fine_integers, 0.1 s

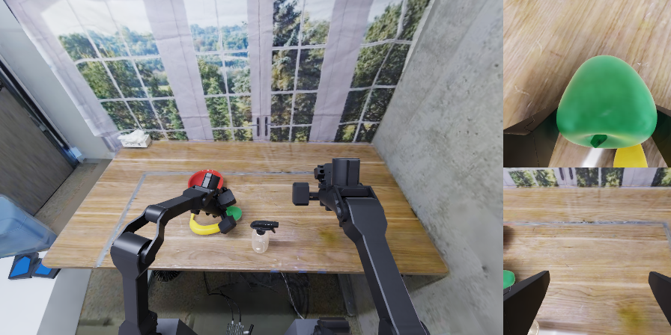R 350 -247 290, 77 1 -64, 2 -100 0, 86. L 422 47 35, 27 -46 -84, -89 -45 -4, 62. Camera -64 -42 797, 71 0 -71, 0 -100 0
34972,-24686,28989,-28354,-207,-13297,8600,42243,4711,3527,23670,-14805,7190,6246

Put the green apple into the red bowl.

35013,-24320,28832,-28279,-79,-13118,8600,42229,4712,3539,23666,-14810,7208,2144
